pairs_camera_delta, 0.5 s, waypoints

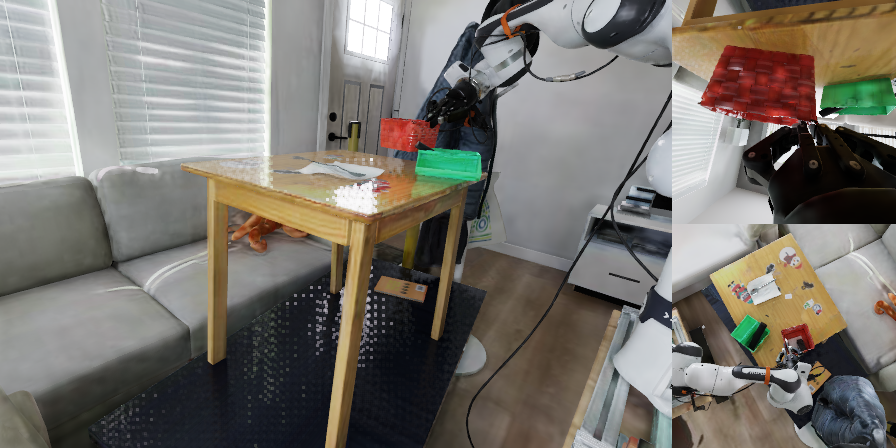R 265 -282 990, -71 63 -32, 65 40 -65, 11. Camera 146, 7 -95 -32

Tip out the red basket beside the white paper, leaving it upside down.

position x=+0 y=+1 z=+2 rotation rx=-0.1 ry=-0.1 rz=-0.1 grip=-11
